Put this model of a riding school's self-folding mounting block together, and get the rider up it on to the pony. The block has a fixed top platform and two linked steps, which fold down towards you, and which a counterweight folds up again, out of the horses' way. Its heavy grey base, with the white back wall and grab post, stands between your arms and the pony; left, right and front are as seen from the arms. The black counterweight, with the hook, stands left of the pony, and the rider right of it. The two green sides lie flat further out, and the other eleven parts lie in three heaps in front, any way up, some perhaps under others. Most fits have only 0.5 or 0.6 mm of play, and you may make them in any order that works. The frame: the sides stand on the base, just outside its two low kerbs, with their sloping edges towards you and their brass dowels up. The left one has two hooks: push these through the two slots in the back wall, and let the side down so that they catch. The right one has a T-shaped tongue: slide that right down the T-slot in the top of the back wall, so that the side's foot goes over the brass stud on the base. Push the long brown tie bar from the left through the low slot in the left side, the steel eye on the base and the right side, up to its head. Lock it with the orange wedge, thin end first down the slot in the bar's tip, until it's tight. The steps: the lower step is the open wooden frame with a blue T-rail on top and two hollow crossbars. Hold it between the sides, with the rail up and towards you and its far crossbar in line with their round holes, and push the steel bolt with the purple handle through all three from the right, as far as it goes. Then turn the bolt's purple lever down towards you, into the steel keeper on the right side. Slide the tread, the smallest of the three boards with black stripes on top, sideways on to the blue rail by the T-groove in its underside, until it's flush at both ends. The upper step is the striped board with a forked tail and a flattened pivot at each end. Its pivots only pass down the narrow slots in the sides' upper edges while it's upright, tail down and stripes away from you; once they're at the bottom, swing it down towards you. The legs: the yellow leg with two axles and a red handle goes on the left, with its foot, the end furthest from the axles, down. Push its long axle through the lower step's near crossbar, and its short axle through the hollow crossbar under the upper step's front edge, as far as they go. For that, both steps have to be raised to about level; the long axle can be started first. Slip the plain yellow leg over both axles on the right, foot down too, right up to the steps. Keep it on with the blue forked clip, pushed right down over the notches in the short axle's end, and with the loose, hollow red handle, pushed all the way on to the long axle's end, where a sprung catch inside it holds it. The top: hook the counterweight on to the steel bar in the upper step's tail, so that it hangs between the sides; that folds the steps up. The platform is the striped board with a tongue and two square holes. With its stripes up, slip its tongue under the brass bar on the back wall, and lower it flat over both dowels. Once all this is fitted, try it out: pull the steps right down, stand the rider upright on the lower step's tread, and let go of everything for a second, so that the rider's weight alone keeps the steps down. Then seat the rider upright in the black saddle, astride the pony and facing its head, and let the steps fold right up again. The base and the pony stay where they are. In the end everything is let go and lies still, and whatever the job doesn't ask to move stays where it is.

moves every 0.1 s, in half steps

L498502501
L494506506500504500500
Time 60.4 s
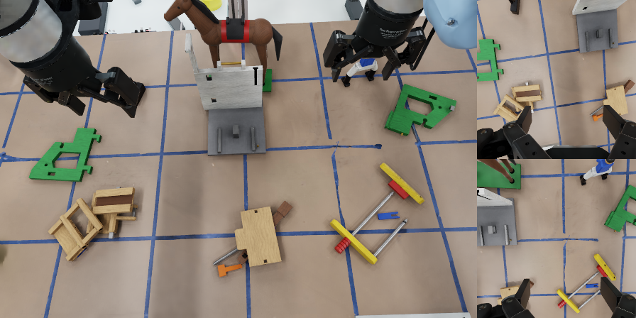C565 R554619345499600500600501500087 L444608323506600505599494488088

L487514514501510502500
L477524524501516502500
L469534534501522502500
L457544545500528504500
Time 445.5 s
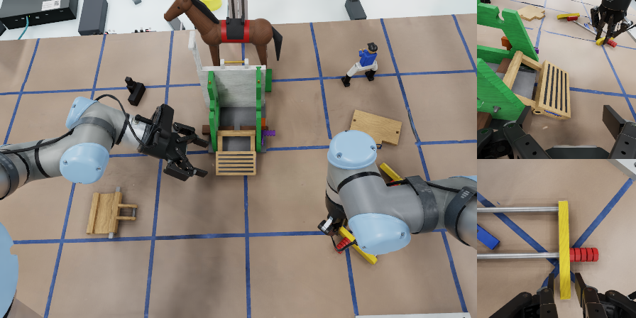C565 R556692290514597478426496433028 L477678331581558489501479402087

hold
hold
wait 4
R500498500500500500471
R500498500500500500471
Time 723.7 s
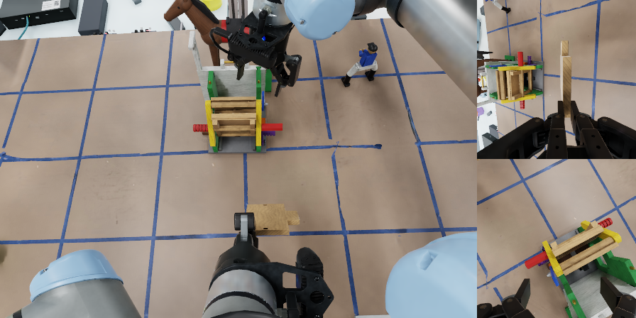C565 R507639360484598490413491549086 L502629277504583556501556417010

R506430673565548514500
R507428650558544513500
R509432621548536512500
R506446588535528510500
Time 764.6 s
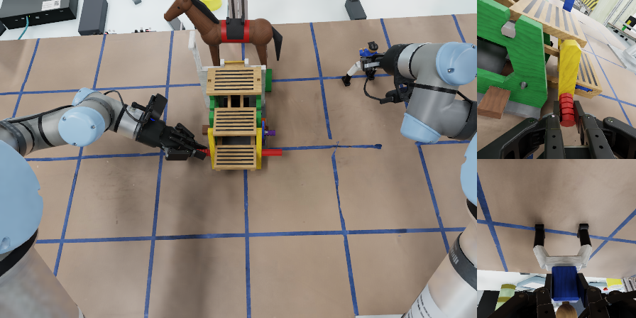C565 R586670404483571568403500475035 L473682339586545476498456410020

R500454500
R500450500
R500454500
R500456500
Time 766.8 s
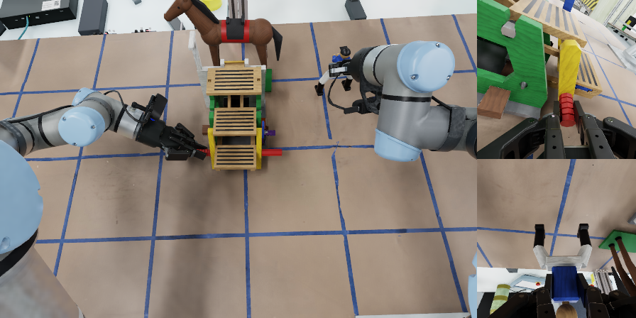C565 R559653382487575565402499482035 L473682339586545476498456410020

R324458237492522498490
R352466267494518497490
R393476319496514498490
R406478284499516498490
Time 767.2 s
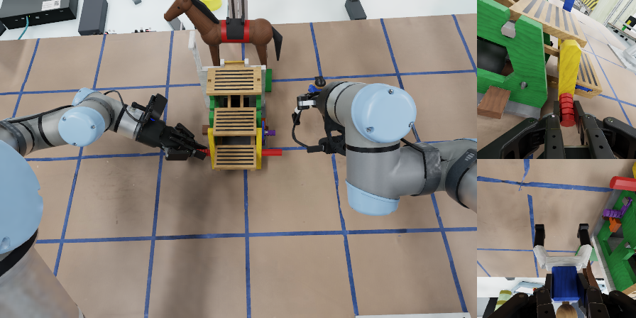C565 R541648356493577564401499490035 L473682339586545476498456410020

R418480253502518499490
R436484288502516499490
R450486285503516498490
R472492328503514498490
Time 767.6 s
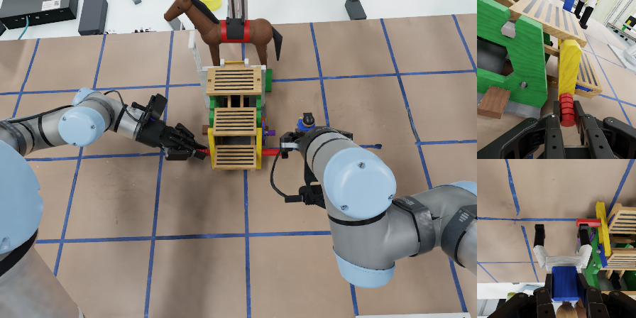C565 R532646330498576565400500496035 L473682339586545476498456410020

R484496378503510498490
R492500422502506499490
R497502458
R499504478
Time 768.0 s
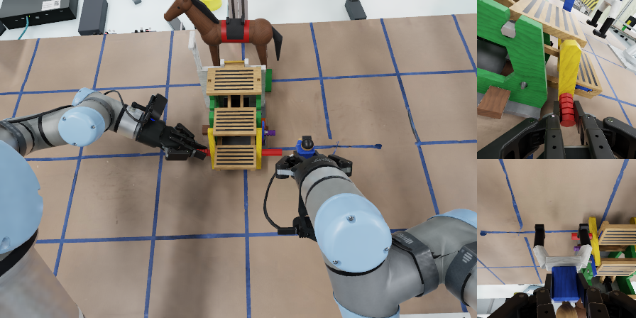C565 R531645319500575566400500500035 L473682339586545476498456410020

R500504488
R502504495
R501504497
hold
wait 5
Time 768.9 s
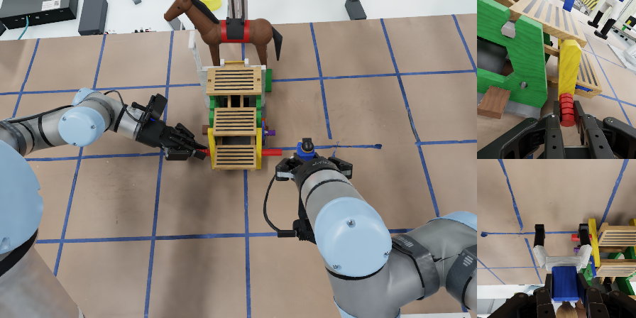C565 R531645318500575566400500500035 L473682339586545476498456410020

hold
hold
hold
R482496513
R431488541503502501490
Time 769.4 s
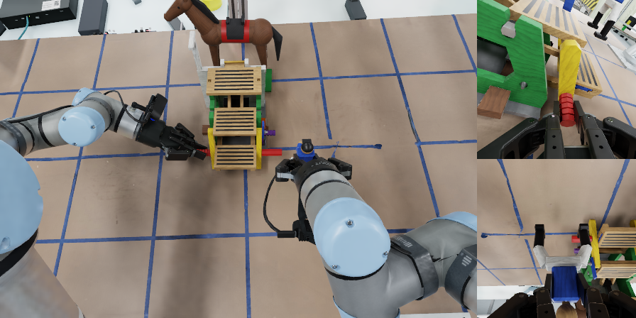C565 R530646318500576565400501500035 L473682339586545476498456410020

R361484576
R293488596505504502490
R253498596507504501490
R297502571507504501490
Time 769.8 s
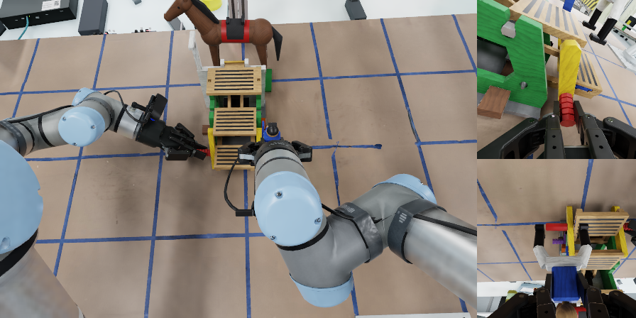C565 R510644328501574567400500501035 L473682339586545476498456410020

R330508548505504502490
R389506528
R433504515
R464502509
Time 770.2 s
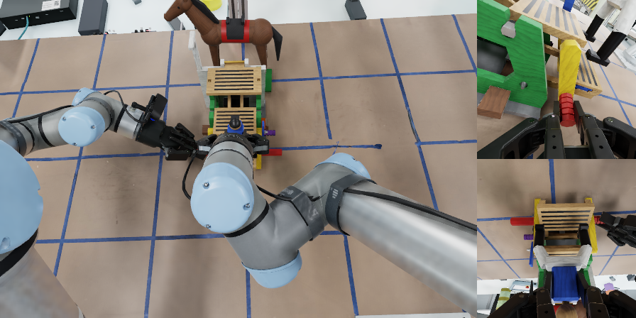C565 R494645333501573568400500502035 L473682339586545476498456410020

R481500504
R492500502
hold
hold
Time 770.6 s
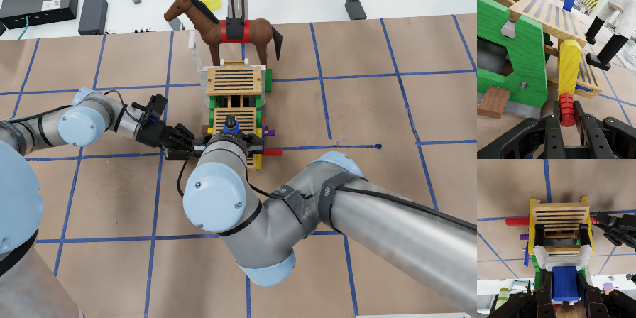C565 R492645333502573568400500503035 L473682339586545476498456410020

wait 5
R503502501
R500508500
R500512500
R500516500
R498518501499498498490
R498518501
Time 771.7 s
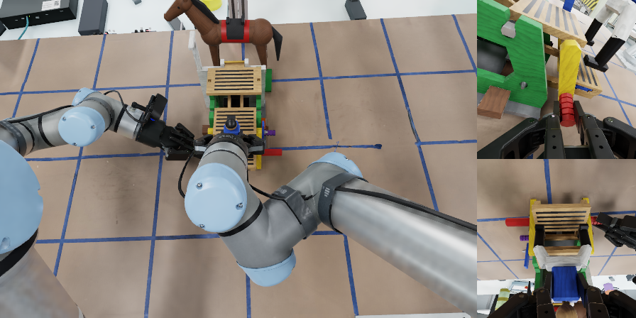C565 R493646333501573568400500502035 L473682339586545476498456410020

R498516501
R500516500
R500514500
R500514500
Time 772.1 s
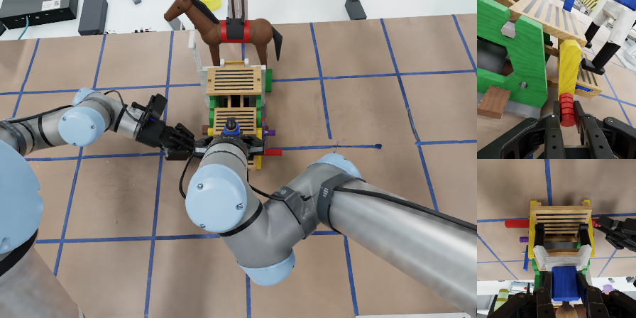C565 R493648333501573568400500502035 L473682339586545476498456410020

R500514500
R498512501
R498512501498500501490
R498512501
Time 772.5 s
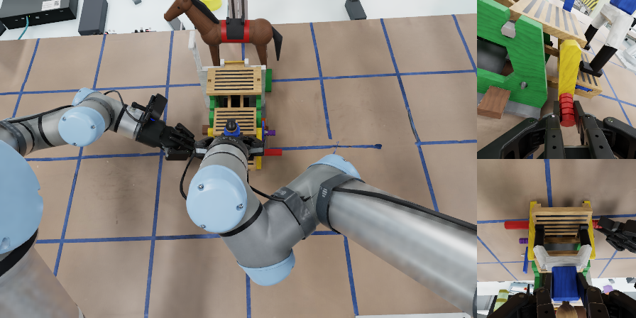C565 R493649333501573568400500502035 L473682339586545476498456410020

R498512501
R500512500
R500510500
R500510500
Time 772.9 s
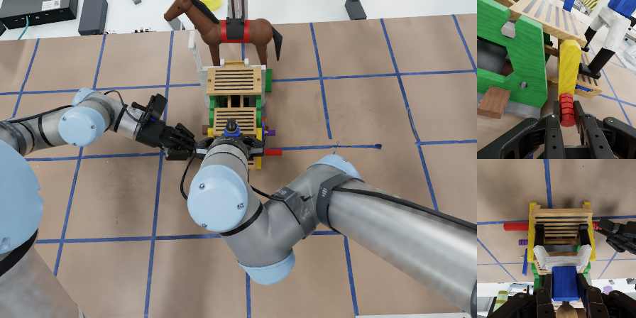C565 R493650333501574568400500502035 L473682339586545476498456410020

R500510500
R500512500
R500510500
R498508501
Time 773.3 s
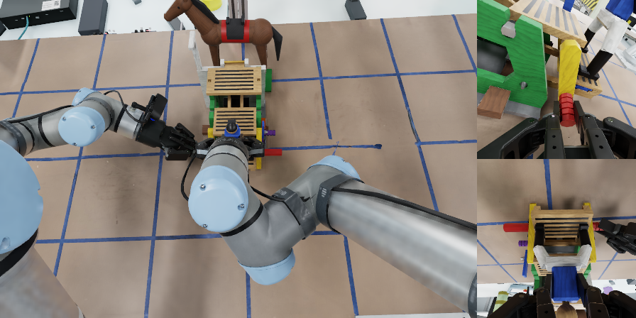C565 R493651333501574568400500502035 L473682339586545476498456410020

R497506499
R497504499
R497504499
hold
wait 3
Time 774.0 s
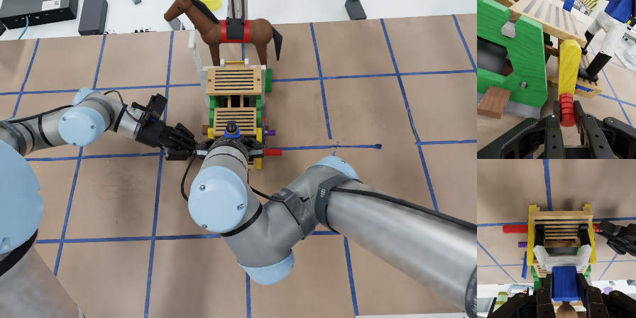C565 R492652333501574567400500502035 L473682339586545476498456410020

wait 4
R503500501
R502500499
R502502499
R502504499
R502506499
R502506499
R502506499
R502506499
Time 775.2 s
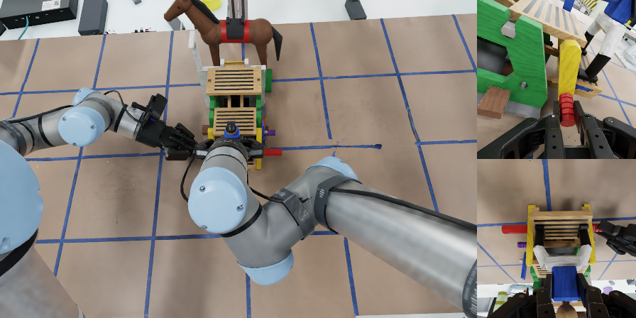C565 R492652333501574568400500502035 L473682339586545476498456410020

R502504499
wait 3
R502502499499500498534 L500500500500500500530
R502502499499500498534 L500500500500500500530
R502502499499500498534 L500500500500500500530
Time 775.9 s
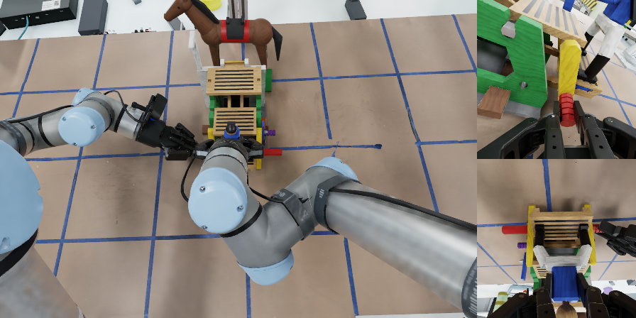C565 R492652333501574568400500502038 L473682339586545476498456410023

R502502499499500498534 L500500500500500500530
R499500498500500500526 L500500500500500500524
R499500498500500500511 L500500500500500500508
hold
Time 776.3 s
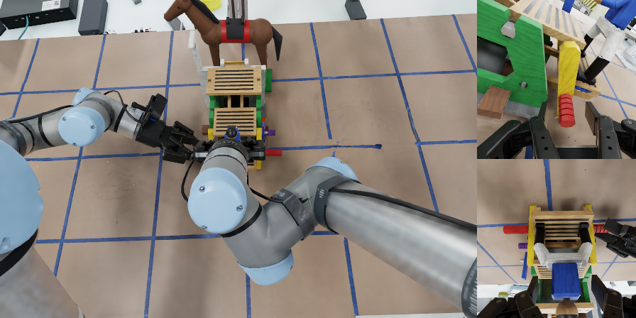C565 R492652333502574567400500502068 L473682338586545476498456410050

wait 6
R499496498 L496498500
R500492496 L492496502
R501490493 L489496501
R500488491 L486494503
R501488490 L487492505
R501490490 L487492505
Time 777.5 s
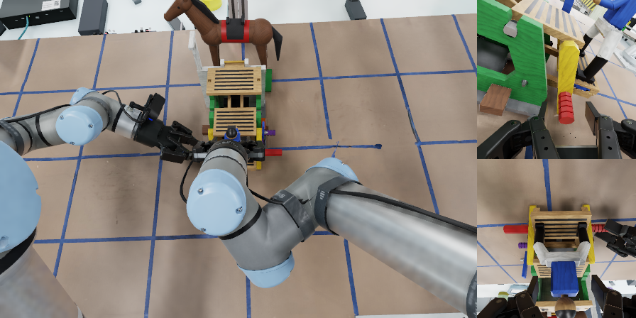C565 R492651332501574567400500502068 L472682339586544476498456410050

R501490490 L489492504
R501490490 L489494504
R501492493 L490494503
R501492493 L490494503
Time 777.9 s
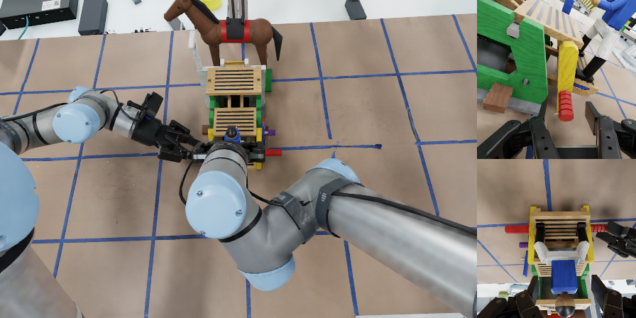C565 R492650331501574567400500502068 L470681339586544476498456410050

R502494495 L492494502
R502494495 L492494502
R502494495 L492494502
R501492493 L492494502
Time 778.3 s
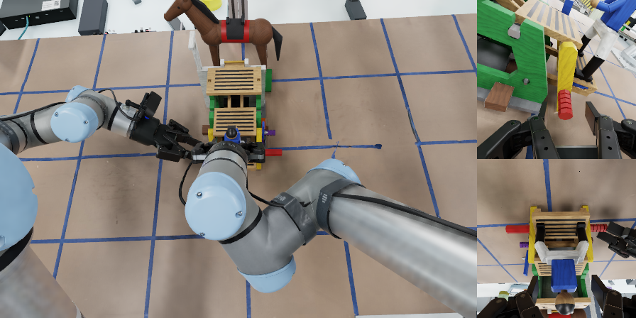C565 R492649330501574567400500502068 L470681339586544476498456410050

R501492493 L491496505
R501492493 L491496505
R502492495 L491496505
R502494495 L492496502
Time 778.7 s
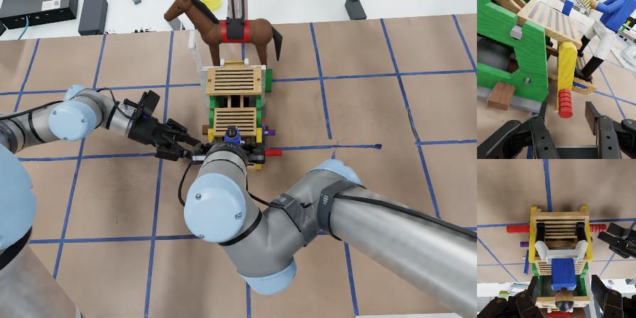C565 R492649330501574567400500502068 L469680340586544476498456410050

R502494495 L492496502
R500496496 L494496501
R501496497 L497496502
L497496502
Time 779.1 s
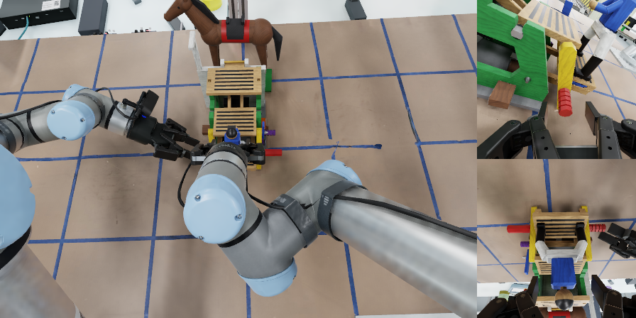C565 R492648329501574567400500502068 L468680340586544476498456410050

hold
hold
hold
hold
hold
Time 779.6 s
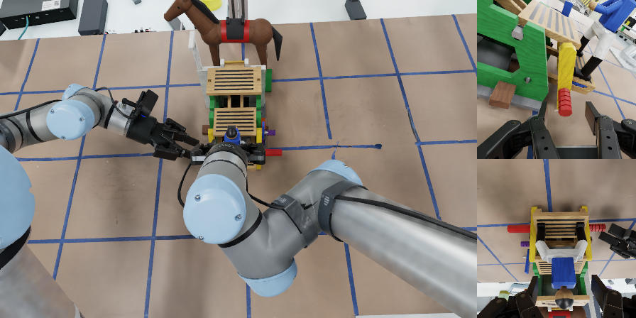C565 R492648329501574567400500502068 L468680340586544476498456410050

hold
hold
hold
hold
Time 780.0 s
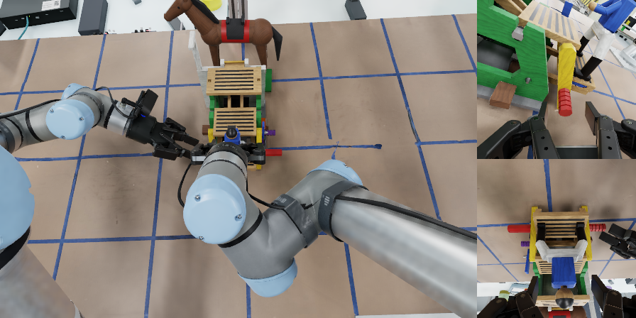C565 R492648329501574567400500502068 L468680340586545476498456410050

hold
hold
hold
hold
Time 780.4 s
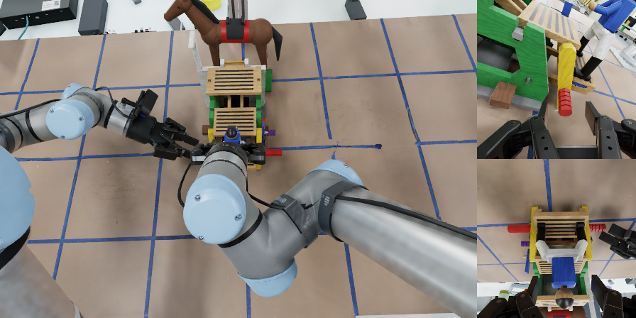C565 R492648329501574567400500502068 L468680340586545476498456410050

hold
hold
R500506500503500501480 L506504499500500500484
R501510502503500501480 L510506497502500499484
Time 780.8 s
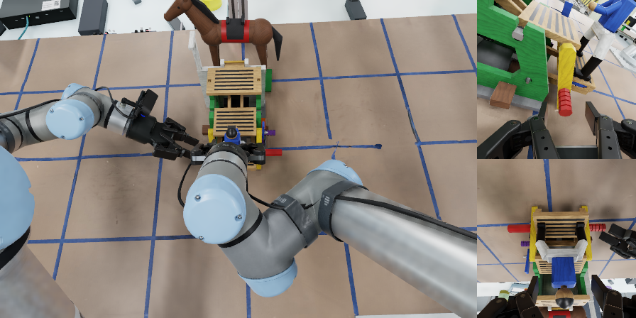C565 R492648329501574568400500502068 L468680340586545476498456410050

R501512502504500500480 L512508498503502501484
R501516502504500500490 L516510496
R501514502505500502500 L516510496
R499514503 L515510494502500499500
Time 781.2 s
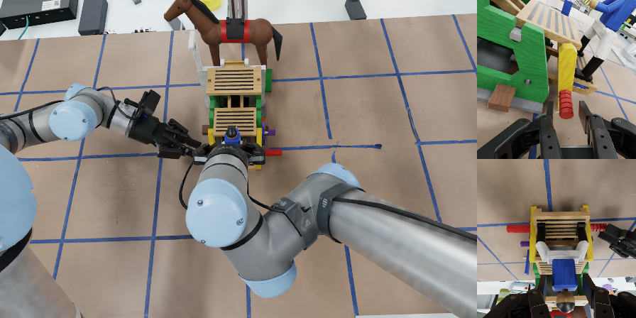C565 R492649329501572569400500502048 L469681340586545476497457410034

R499514503505500502500 L513510495
R499512503 L511508496
R499510503 L510508497
R499510503 L509508495
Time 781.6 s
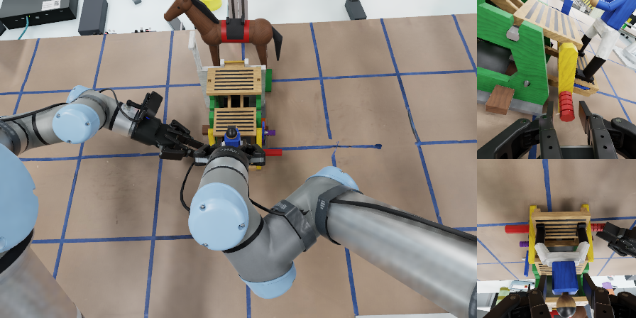C565 R492650330501571570400499502048 L470681339586545477497458409034

R500508504 L509506495
R500508504 L507506496
R500508504 L507506496
R501508506 L507506496
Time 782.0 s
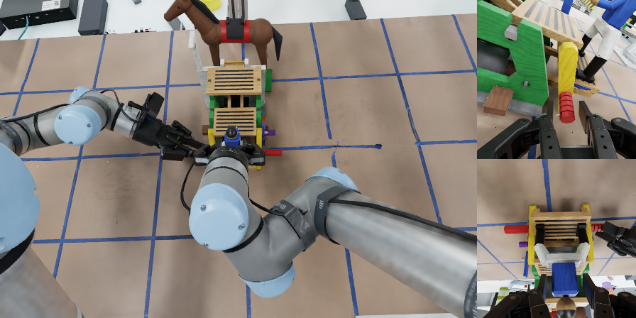C565 R492651330501571571400499502048 L471682339586545477497458409034

R501508506 L507506496
R499508507 L507506496
R498508505 L507506496
R498508505 L508506498
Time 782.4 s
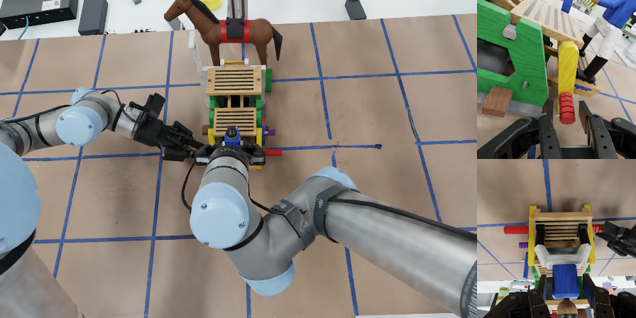C565 R493652331501571571400499502048 L472682339586545477497458409034

R499508507 L508506498
R499506507 L508506498
R498504505 L507504496
R498504505 L505504497
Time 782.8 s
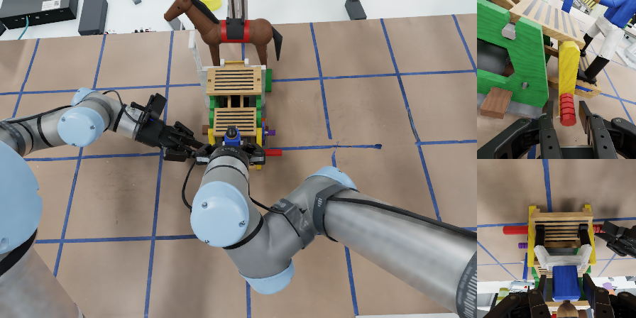C565 R493653332501571571400499502048 L473682339586545477497458409034

R499502503 L502502496
L502502496
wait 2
R498500501500500500460 L502502499500500500466
R498500501500500500460 L502502499500500500466
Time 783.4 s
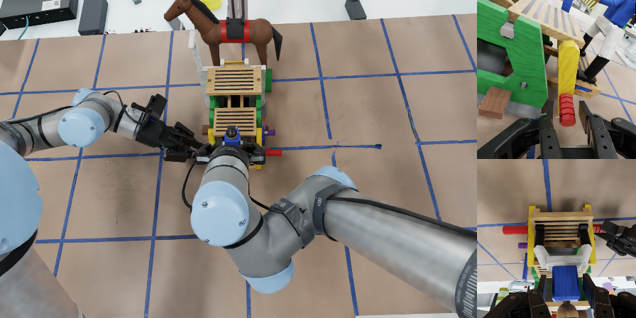C565 R493653332501571571400499502048 L473683339586545477497458409034

R498500501500500500460 L502502499500500500466
hold
R500502500500500500465 L502500499500500500478
R500502500500500500465 L502500499500500500480
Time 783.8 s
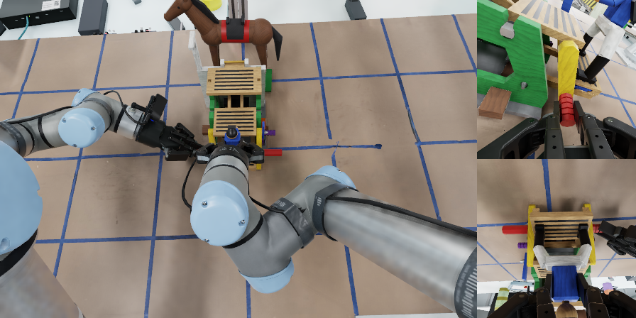C565 R493653332501571571400499502035 L473683339586545477497458409020

R500502500500500500465 L500500500500500500480
L500500500500500500480
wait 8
R501488497
R500476496
R501466493
R500454491
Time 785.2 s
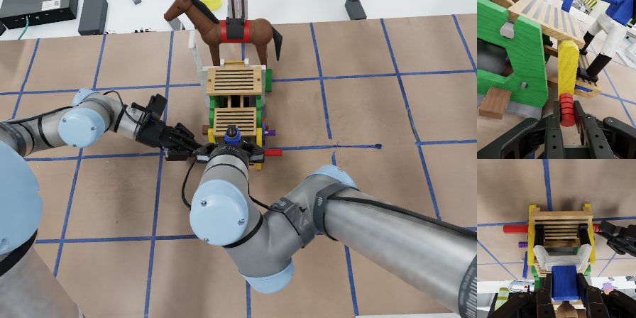C565 R493651332501571570400500502035 L473683339586545477497458409020

R500458491
R501456493
R499454494
R500450496
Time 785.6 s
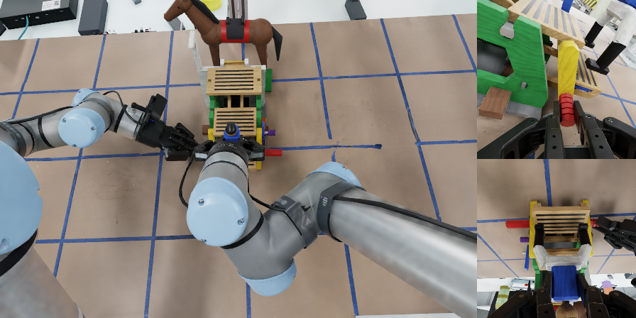C565 R493647331501571570400500502035 L473683339586545477497458409020

R500448496
R500446496
R500444496
R500450496
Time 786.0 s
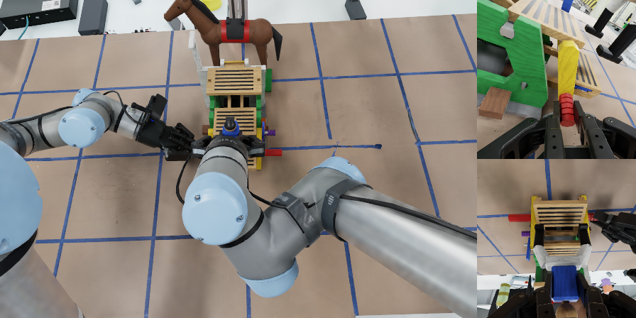C565 R492641330501571570400500502035 L473683339586545477497458409020

R500450496
R501450497
R501448497
R499446498
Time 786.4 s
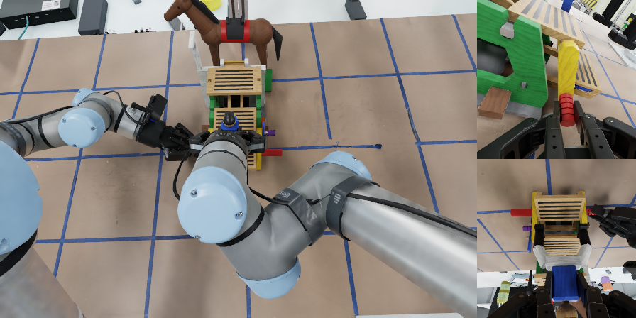C565 R492636330501571570400500502035 L473683339586545477497458409020

R499444498
R499444498
R500452500
R502452499
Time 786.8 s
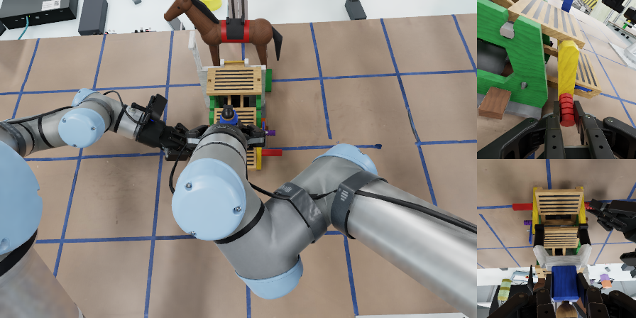C565 R492630330501571570400500502035 L473683339586545477497458409020

R502452499
R502450499
R502458499
R500470500
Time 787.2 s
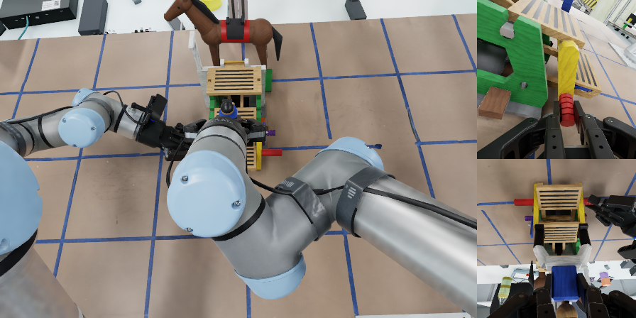C565 R492625330501571570400500502035 L473683339586545477497458409020

R500480500
R500488500
R499490498
R501492497
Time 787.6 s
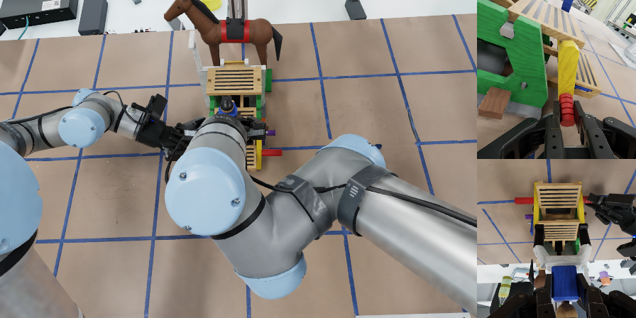C565 R492624330501571570400500502035 L473683339586545477497458409020

R501494497
R502496499
R500496500
hold
R499496503
R493496513495496496490
R487494530492488493490
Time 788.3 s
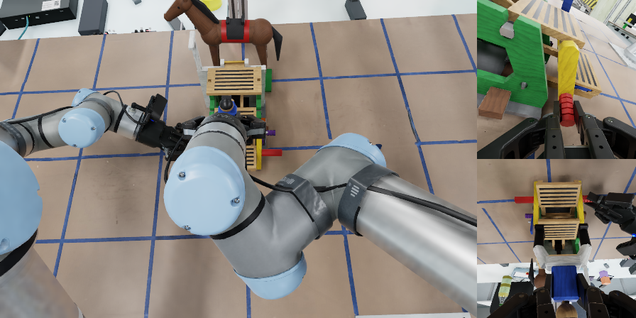C565 R492623330501571570400500501035 L473683339586545477497458409020

R479492549486480487490
R475488569481470483490
R470482588475462480490
R468476603472452479490
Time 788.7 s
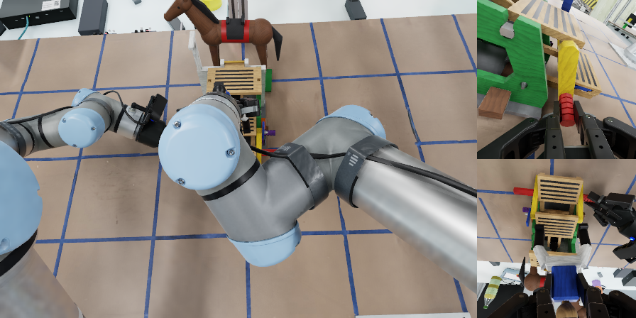C565 R489622338498576565401506490035 L473683339586545477497458409020

R471470615468446479490
R475462622466438480490
R482454627465434483490
R492446628467430486490
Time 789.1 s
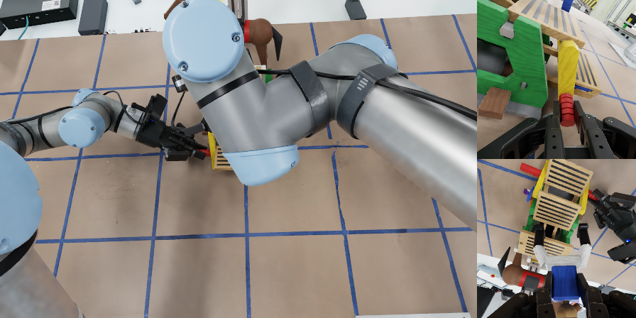C565 R486617352491585552407511465035 L473683339586545477497458409020

R500438626468426493490
R509432621471426498490
R518424614476426502490
R525420605480428509490
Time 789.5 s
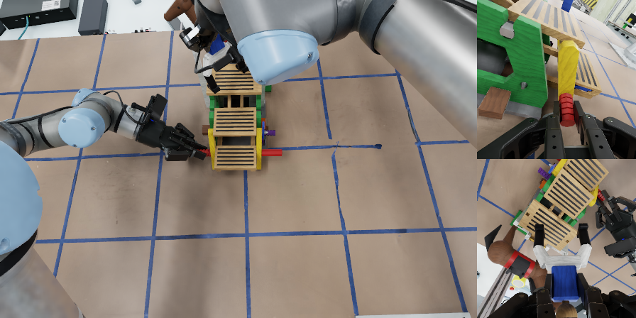C565 R486610367479591536422507438035 L473683339586545477497458409020

R531416595485432513490
R537416585488436516490
R540418574494442517490
R538424563496450518490
